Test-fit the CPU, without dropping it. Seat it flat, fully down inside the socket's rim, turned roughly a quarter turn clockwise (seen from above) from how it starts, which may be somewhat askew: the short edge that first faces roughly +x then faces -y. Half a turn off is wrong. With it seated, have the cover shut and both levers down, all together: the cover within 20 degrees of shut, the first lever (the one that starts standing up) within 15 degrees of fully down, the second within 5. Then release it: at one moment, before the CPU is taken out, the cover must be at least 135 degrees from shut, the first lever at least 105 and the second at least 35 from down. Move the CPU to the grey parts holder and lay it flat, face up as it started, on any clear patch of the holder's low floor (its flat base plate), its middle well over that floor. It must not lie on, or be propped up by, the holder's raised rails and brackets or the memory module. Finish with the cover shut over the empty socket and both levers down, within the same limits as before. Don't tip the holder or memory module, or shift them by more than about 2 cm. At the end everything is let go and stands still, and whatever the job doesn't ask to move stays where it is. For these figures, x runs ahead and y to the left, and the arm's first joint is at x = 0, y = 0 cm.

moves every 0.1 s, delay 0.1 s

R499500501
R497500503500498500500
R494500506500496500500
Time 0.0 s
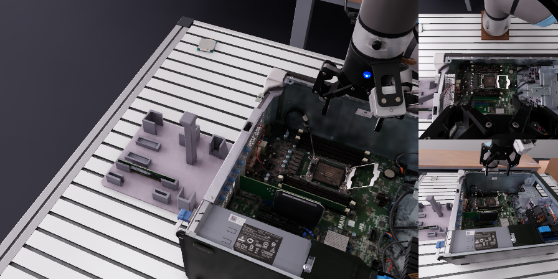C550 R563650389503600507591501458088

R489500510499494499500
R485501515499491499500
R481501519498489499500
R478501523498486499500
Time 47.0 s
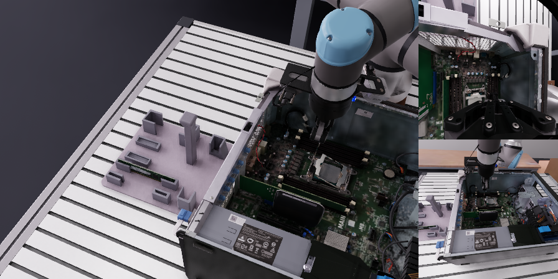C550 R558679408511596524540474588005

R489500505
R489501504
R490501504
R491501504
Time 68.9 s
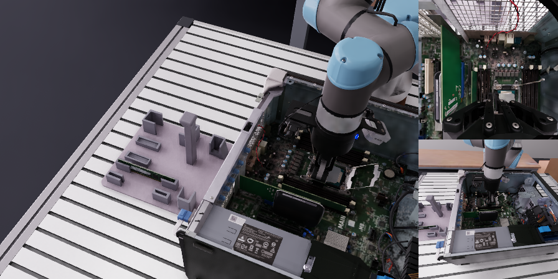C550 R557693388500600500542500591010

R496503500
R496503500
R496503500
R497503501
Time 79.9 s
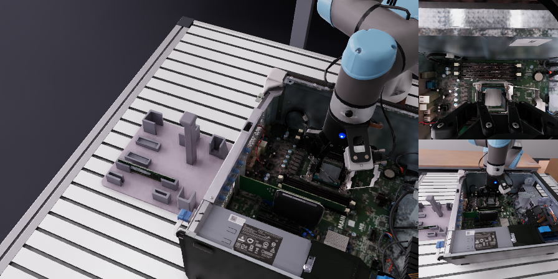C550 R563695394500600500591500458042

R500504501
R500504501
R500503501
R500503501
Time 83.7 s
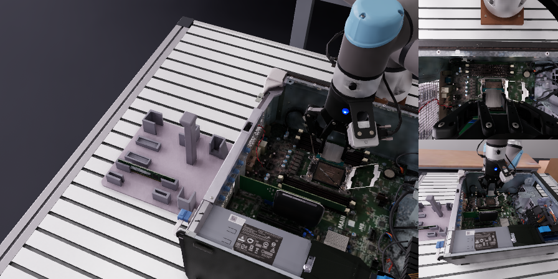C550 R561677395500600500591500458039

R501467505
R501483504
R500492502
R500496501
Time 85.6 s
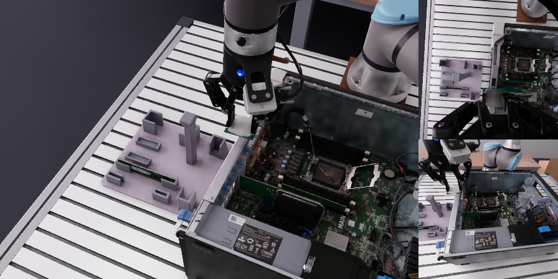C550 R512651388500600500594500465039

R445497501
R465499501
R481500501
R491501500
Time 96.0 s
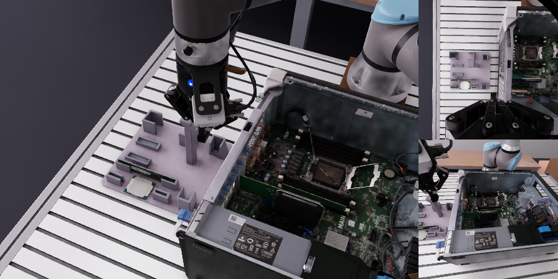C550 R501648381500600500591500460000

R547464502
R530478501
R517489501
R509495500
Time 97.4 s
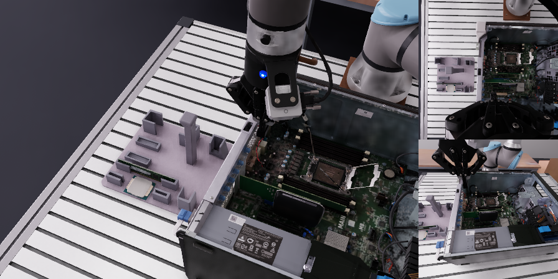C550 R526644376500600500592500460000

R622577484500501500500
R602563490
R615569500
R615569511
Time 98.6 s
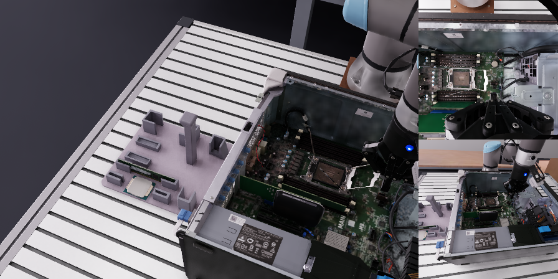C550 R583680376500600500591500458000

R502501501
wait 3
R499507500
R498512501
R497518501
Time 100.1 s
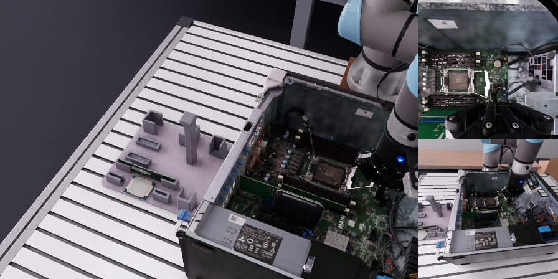C550 R582688377500600500591500459000

R488488505
R485486506
R483485507
R482485507
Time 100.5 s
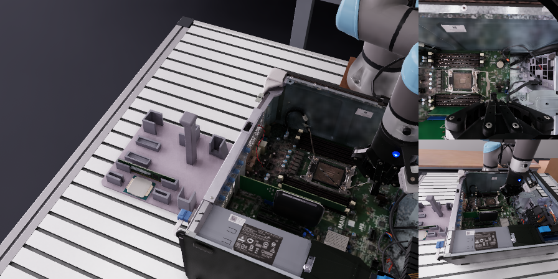C550 R580686378500600500591500459000

R481486508
R480489508
R479491509
R478493509
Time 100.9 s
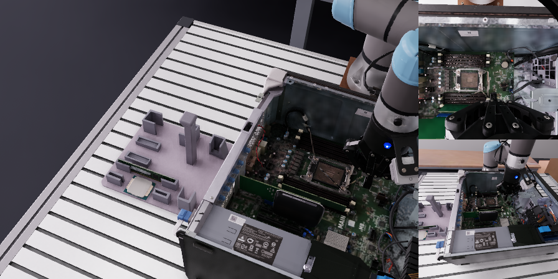C550 R576683380500600500591500459000

R478495509
R478498509
R478500509
R478502509
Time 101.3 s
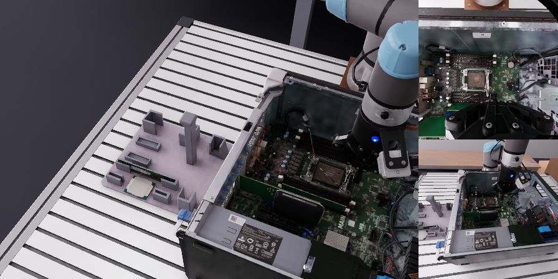C550 R571682382500600500591500459000

R479503509
R480505509
R481507509
R482509508
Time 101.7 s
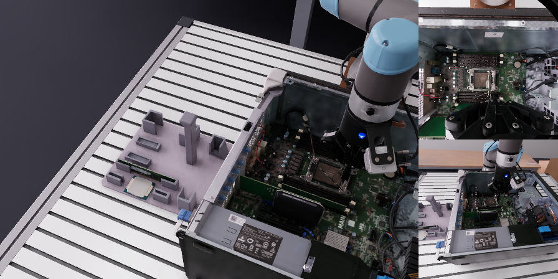C550 R566682384500600500591500459000

R483510508
R484511507
R485512507
R488510506
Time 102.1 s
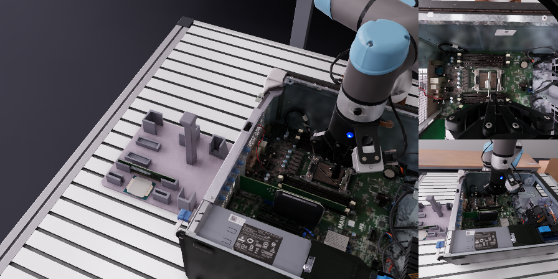C550 R562684386500600500591500459000

R489511505
R491511504
R492511504
R492511503
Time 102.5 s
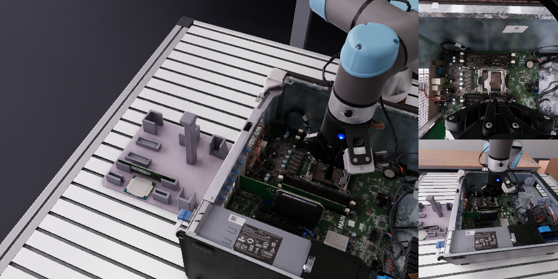C550 R560686387500600500591500459000

R493511503
R494510503
R495510503
R496508502
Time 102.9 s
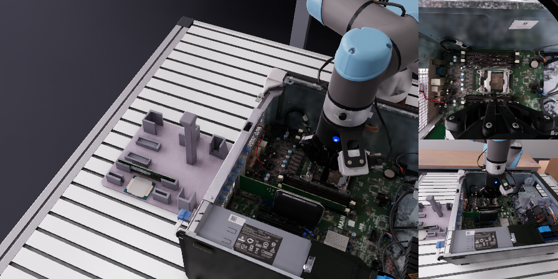C550 R558689388500600500591500459000

R497507502
R497507501
R497507501
R497507501
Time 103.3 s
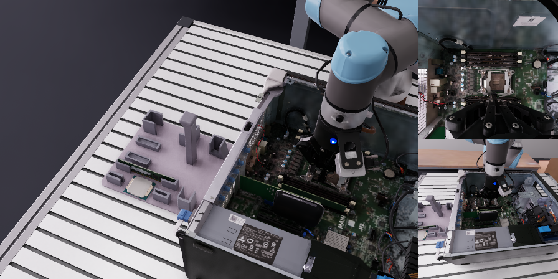C550 R557691388500600500591500459000

R497506501
R498506501
R498505501
R498504501
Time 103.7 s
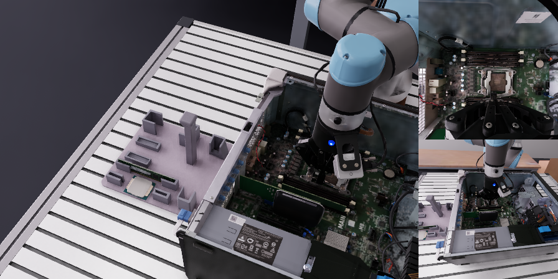C550 R557692388500600500591500459000

R498504501
R498504501
R499505501
R499505501
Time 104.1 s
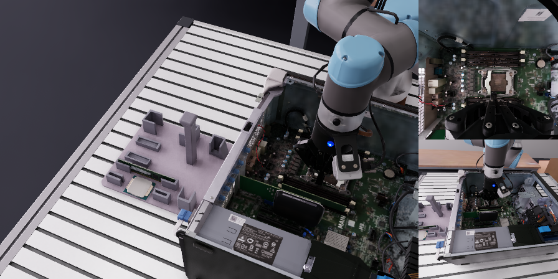C550 R557693388500600500591500459000

R499504501
R499504501
R499504501
R499505501
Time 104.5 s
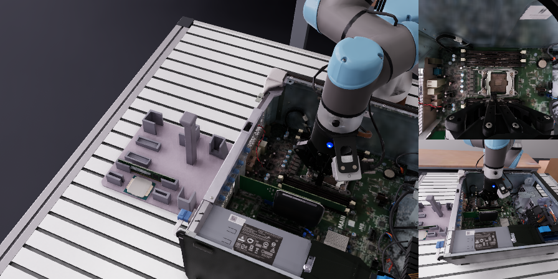C550 R557694388500600500591500459000

R499505501
R499504501
R499503501
R499502500
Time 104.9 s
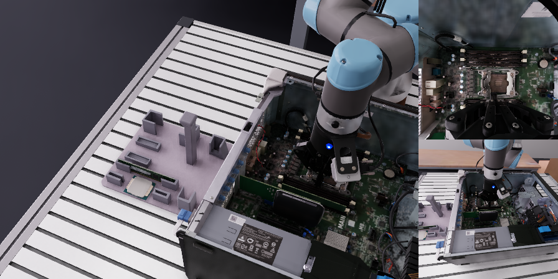C550 R557694388500600500591500459000

hold
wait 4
R496496504500500501500
R494491507501500502500
R492487511501500503500
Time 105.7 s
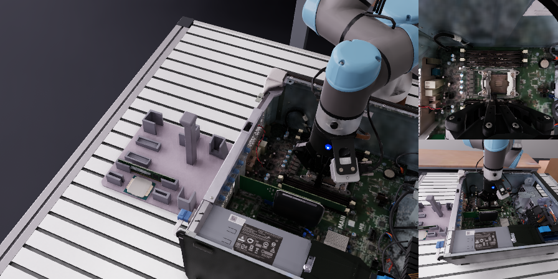C550 R556695389500600500591500458000

R491484513502500504500
R491482514502500504500
R491482515502500504500
R491483514502500504500
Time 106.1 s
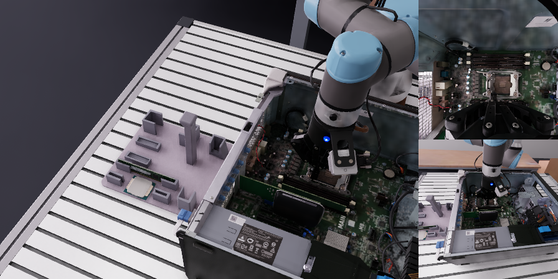C550 R554692391498600501591503458000

R490484515502500504500
R489485516502500504500
R489486517502500504500
R488487518502500504500
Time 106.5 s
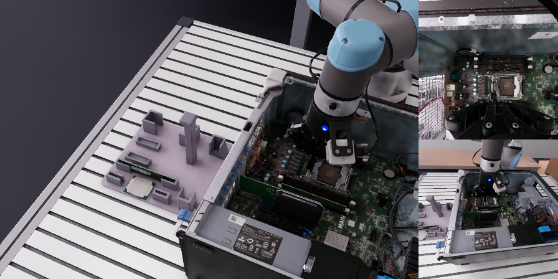C550 R552688395494600503591506458000

R488488518502500505500
R489489519502500505500
R489489518502500505500
R490490517502500504500
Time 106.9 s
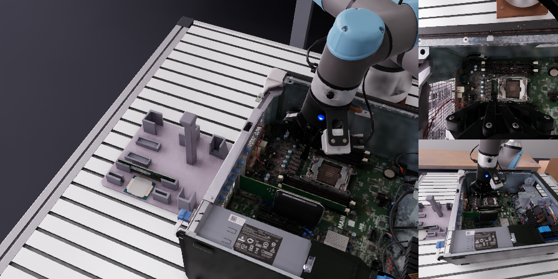C550 R549685399491599504590510458000

R493492513502500503500
R496494513
R498495513
R500496514
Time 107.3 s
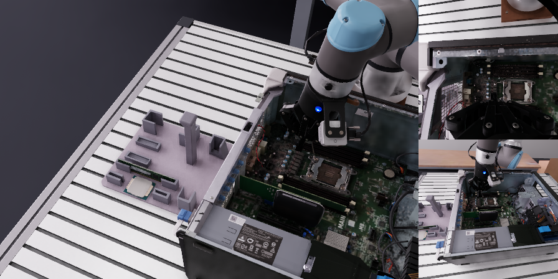C550 R547683402488599506590514458000

R500496514501500501500
R501497513
R501497512
R501498511501499502500
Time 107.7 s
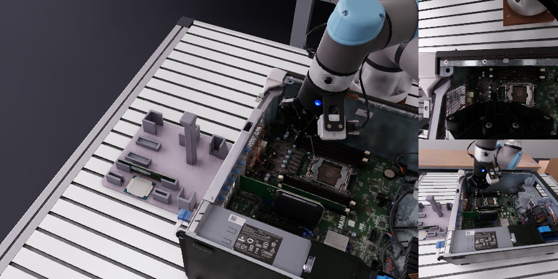C550 R547682406487599506590514458000

R501498510
R501498509
R501498508
R501498507
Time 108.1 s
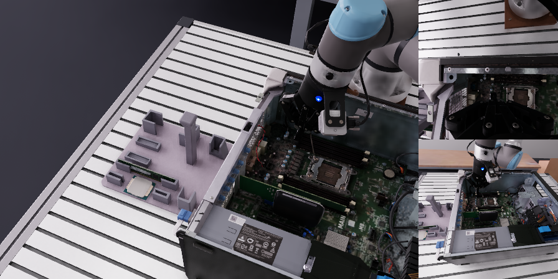C550 R547681408486599507590516459000

R501499507
R502499506
R501499506
R501499505
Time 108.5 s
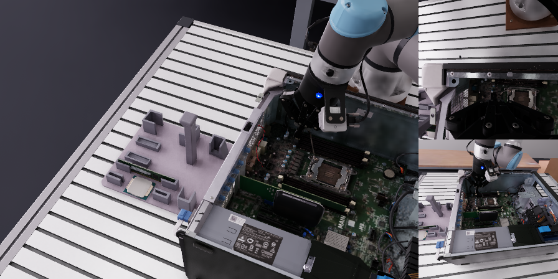C550 R547681409485599507590516459000

R501499505
R501499505
R502499505
R502499505
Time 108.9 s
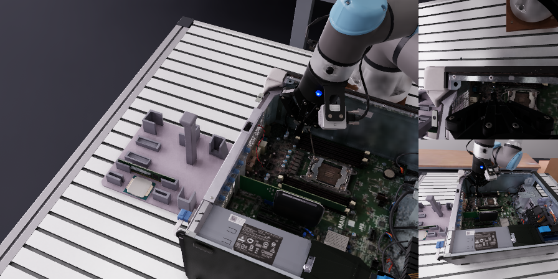C550 R547681410485599507590516459000

R502499505500500501500
R501500505
R501500504
R501499504
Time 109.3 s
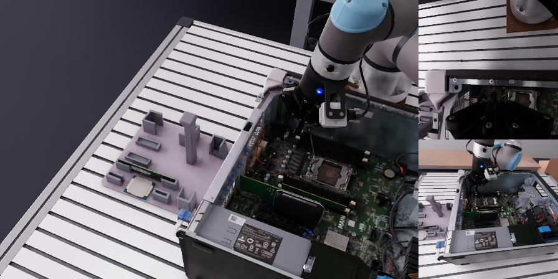C550 R547680412485599507590517459000

R501499503
R501499503
R501500502
hold
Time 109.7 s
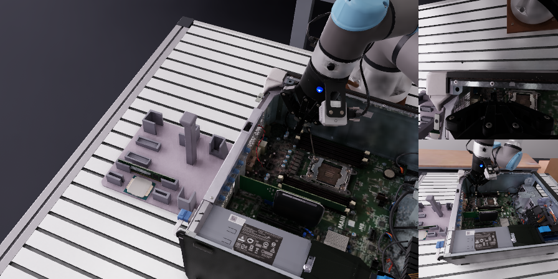C550 R547680412484599507589517459000

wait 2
R506498498
R510496496
R515494494
R519494491
R521494490
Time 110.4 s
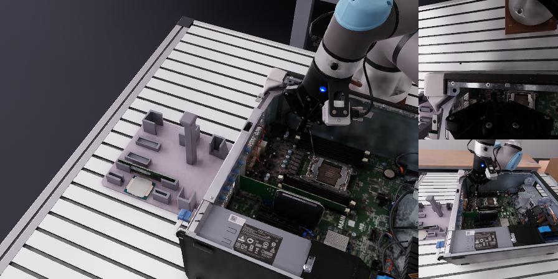C550 R549680412485599507589517459000

R522495490
R522497489
R523498489
R518499491
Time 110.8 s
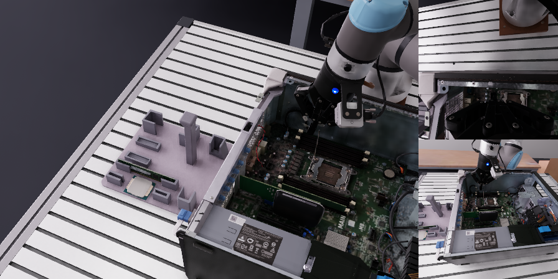C550 R554679410484599507589517459000

R518501492
R518503492
R519505492
R520506491
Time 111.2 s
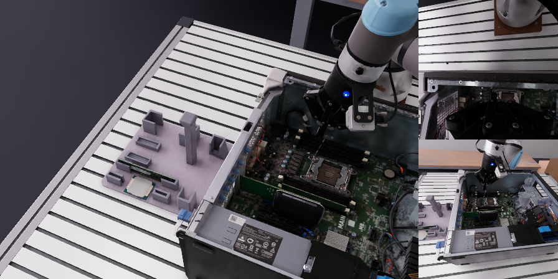C550 R558679407484599507589517459000

R520507491
R519508491
R519510492
R518512492
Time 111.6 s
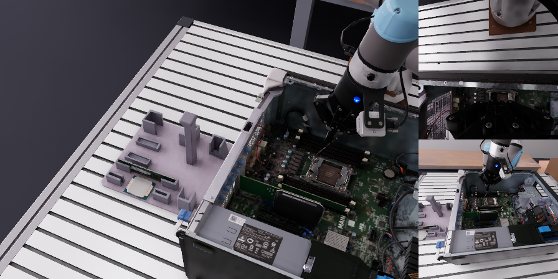C550 R563680405484599507589517459000

R517513493
R515514493
R512511494
R510511495
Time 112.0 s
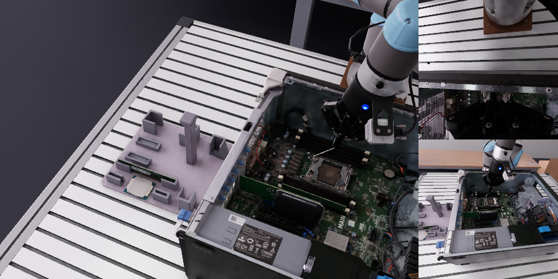C550 R566683404484599507589517459000

R509511496
R508511496
R508512497
R507511497
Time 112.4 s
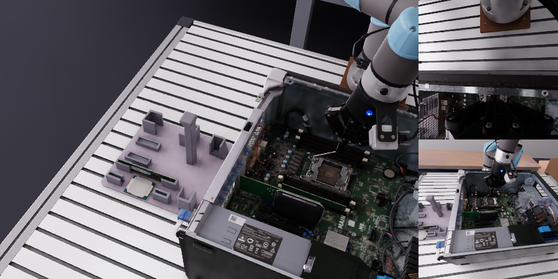C550 R568686403484599507589517459000

R506511497
R505510497
R504508498
R504507498
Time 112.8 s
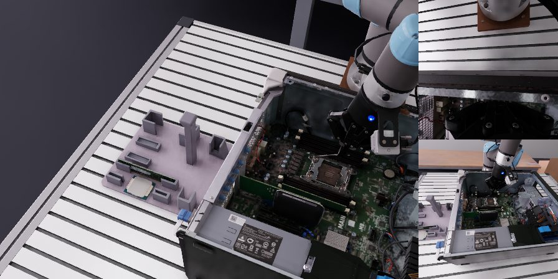C550 R570688402484599507589517459000

R503506499
R503506499
R503506499
R503506499
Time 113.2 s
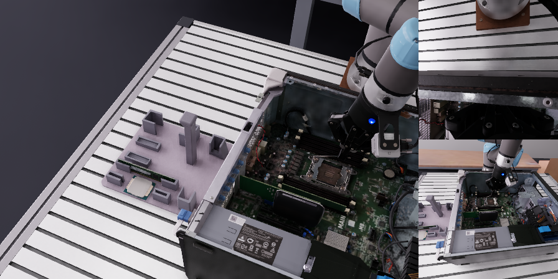C550 R570690402484599507589517459000

R503506499
R502505499
R502504499
R502504499
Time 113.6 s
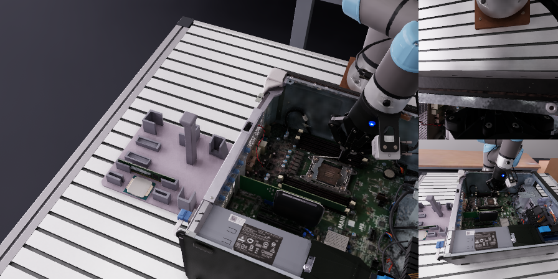C550 R571691402484599507589517459000

R502504499
R502504499
R502504499
R501504499
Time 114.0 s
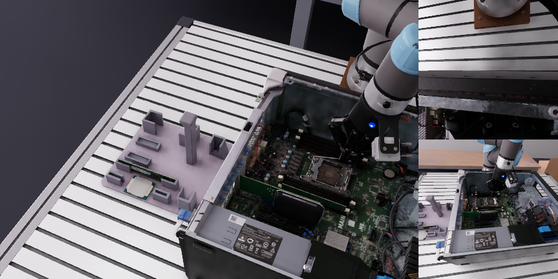C550 R571692402484599507589517459000

R501504499
R501504499
R501504500
R502504500
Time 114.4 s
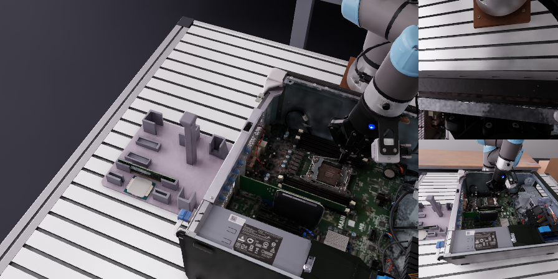C550 R571693402484599507589517459000

R502504500
R502503499
R501502499
hold
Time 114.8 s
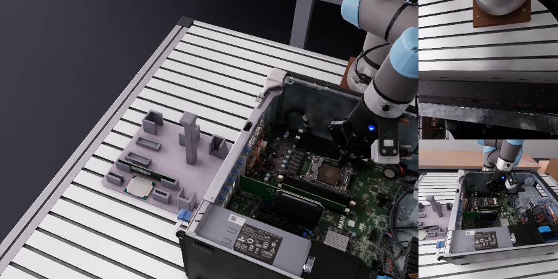C550 R571694402484599507589517459000

hold
hold
R501494499500500500515
R500488498500500500515
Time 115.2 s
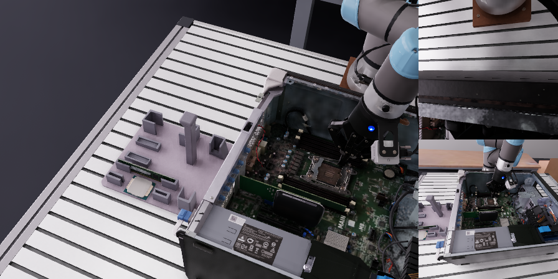C550 R571694401484599507589517459000

R500488498500500500515
R499486497500500500533
R499486497500500500523
R499486496500500500536
